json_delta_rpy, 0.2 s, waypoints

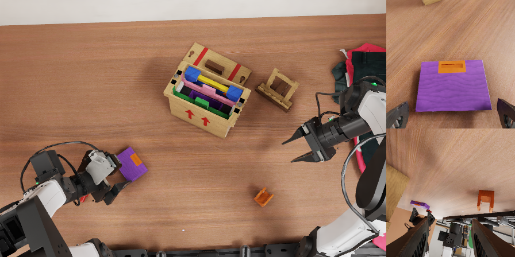R 257 -227 100, -14 67 -73, -88 -42 -23, 45. L 240 227 34, 45 -62 -64, -81 -59 0, 90. Camera 24 31 896, 36 -1 -93, -4 -100 0

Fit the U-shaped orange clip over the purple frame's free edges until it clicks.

{"right": {"position": {"x": -0.1, "y": 0.3, "z": 0.2}, "rotation": {"roll": 0.1, "pitch": 0.0, "yaw": 0.0}, "grip": 0.48}, "left": {"position": {"x": 2.8, "y": -4.9, "z": -7.8}, "rotation": {"roll": 0.2, "pitch": 0.9, "yaw": 0.2}, "grip": 1.00}}
